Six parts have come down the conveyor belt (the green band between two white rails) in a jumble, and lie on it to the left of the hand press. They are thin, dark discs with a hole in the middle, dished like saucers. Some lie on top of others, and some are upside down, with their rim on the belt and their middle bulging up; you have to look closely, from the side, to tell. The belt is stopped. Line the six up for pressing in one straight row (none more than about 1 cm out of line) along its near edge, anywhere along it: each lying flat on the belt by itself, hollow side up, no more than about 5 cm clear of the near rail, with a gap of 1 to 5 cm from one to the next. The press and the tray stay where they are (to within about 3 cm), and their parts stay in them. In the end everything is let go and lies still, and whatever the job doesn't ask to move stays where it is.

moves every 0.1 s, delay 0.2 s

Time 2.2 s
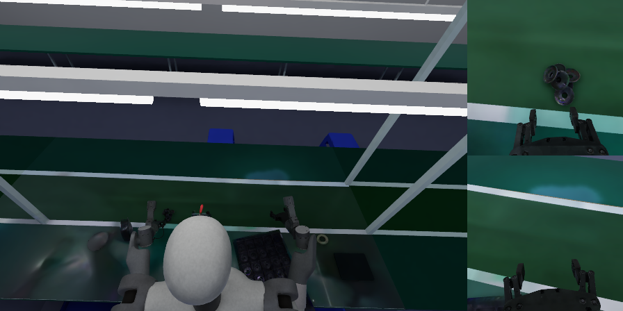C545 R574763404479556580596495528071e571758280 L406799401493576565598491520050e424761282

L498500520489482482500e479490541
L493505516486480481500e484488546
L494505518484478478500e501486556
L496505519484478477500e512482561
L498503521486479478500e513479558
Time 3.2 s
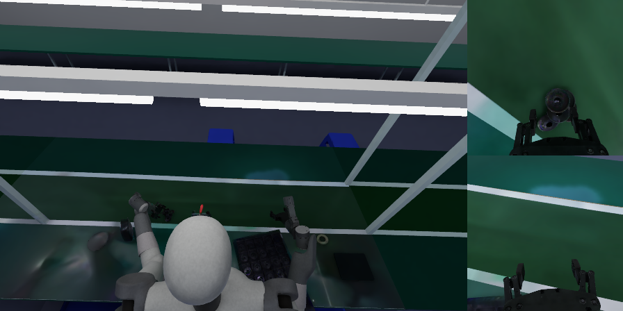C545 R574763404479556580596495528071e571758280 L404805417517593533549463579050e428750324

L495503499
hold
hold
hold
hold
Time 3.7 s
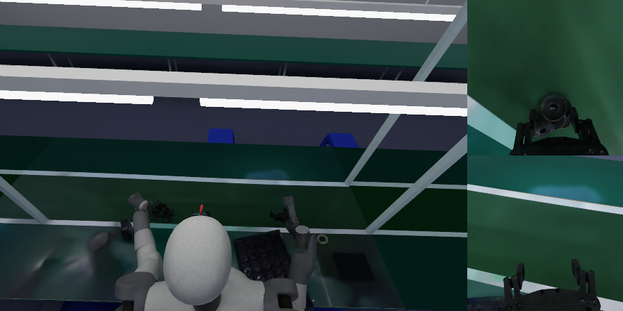C545 R574763404479556580596495528071e571758280 L403806419518593533546463581050e424747326

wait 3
L500502501
L499504503
L498505504
L498502503
L499502502e489499497
L500504502e488499497
L498506499
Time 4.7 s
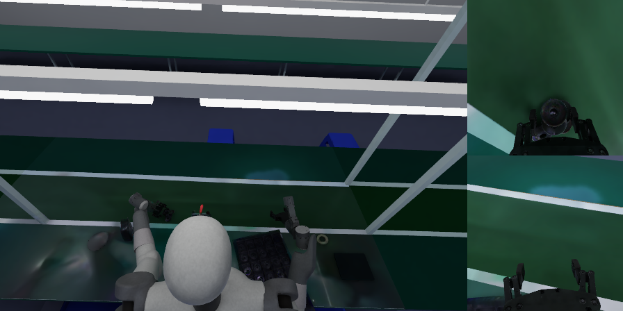C545 R574763404479556580596495528071e571758280 L404808421520592533545461581050e422746326

L501505500
L500504501
L499503501500500500484
L499501501500500500485
L499500501500500501490e494499498
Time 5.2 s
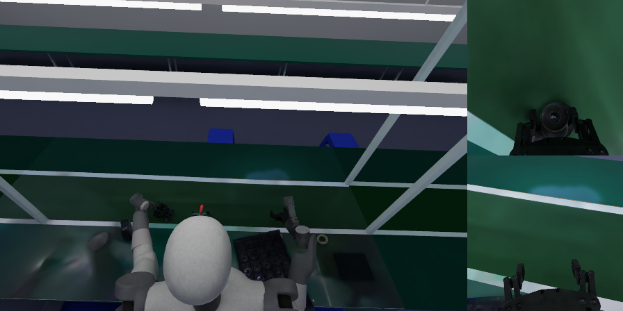C545 R574763404479556580596495528071e571758280 L404811420519593533545462581044e419746325

L500499501500500501494e494499498
L499500499500500501495
L500500500500500500495
L500500500500500500505
hold
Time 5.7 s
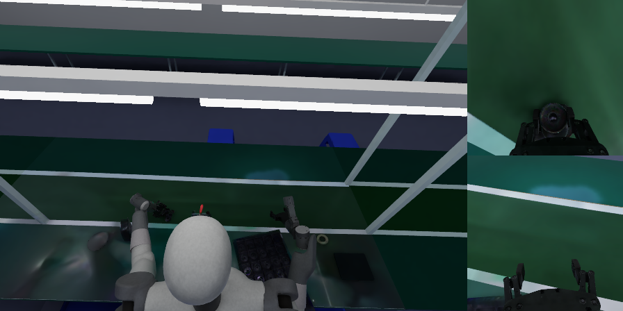C545 R574763404479556580596495528071e571758280 L403811421518593533546463581040e418746325

hold
hold
hold
hold
hold
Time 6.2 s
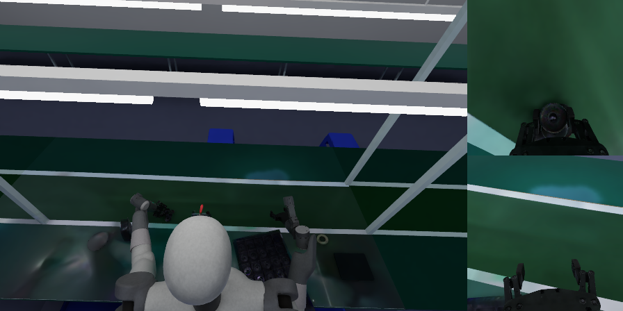C545 R574763404479556580596495528071e571758280 L403811421518593533546462581040e418746325

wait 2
L496491500500500501500
L492482500500499503500
L479482500500495510500
L470487499500492517500
L467493497500490522500
L466496497500490524500
L467500497499490523500
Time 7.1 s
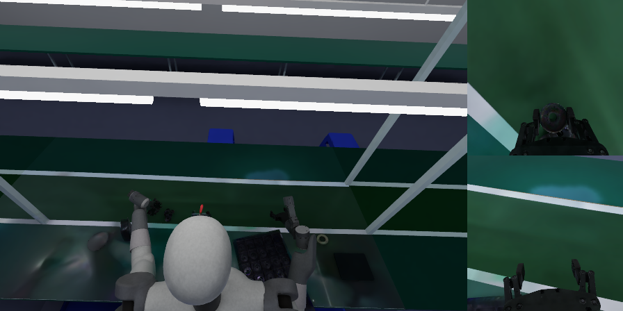C545 R574763404479556580596495528071e571758280 L390803419492594532543474586040e418747324

L467502497499490523500
L467505497499490524500
L467507497499490523500
L471510498499492520500
L474512498499493517500
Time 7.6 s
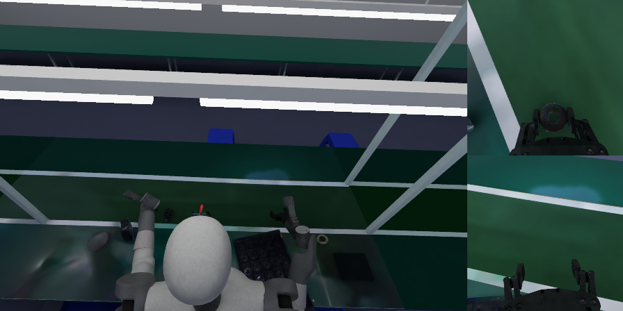C545 R574763404479556580596495528071e571758280 L371804417446581523532494595040e419747323

L483514498498495510500
L491515499499498505500
L497510501e508497506
L501507500e508499504
L503504501500500498514
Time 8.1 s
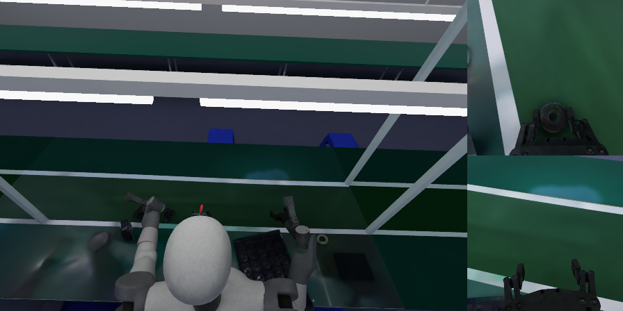C545 R574763404479556580596495528071e571758280 L361810416430570518525500597040e420744328

L501502500499500499510
L501500500500500500506
hold
hold
hold
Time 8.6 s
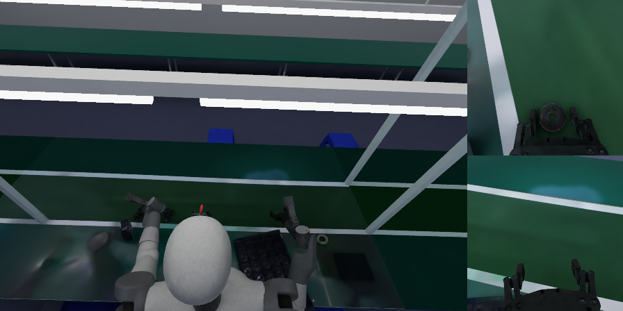C545 R574763404479556580596495528071e571758280 L362810416431570518525500597050e422745328

L504491499
L507481498500501500500
L521481493500508500500
L532486486500515500500
L539492481500519500500
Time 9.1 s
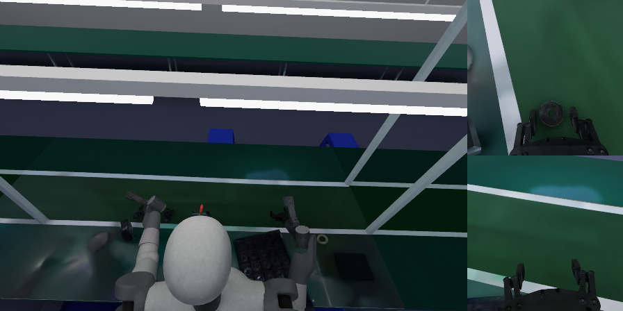C545 R574763404479556580596495528071e571758280 L367804415432571521530500595050e422748322

L542494480500520500500e509525450
L544496479500520500500e512521452
L546499479500520499500
L544499479500520500500
L545499479500520500500
